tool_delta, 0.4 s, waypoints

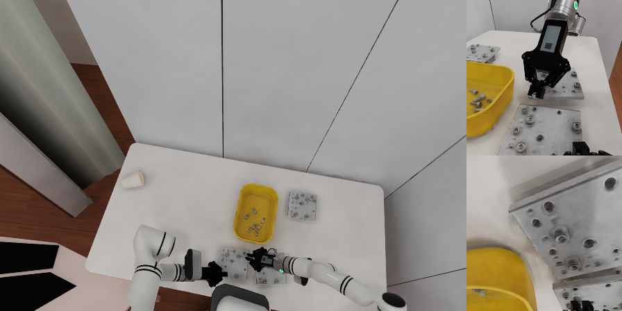R 94 1293 231, -67 69 26, -36 0 -93, 8. L -1 1306 170, 81 59 5, 7 0 -100, 0. Camera 1359, 2 89 46, 100 -2 0

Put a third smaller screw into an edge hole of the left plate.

R501501502500500500492 L496499500500500500500
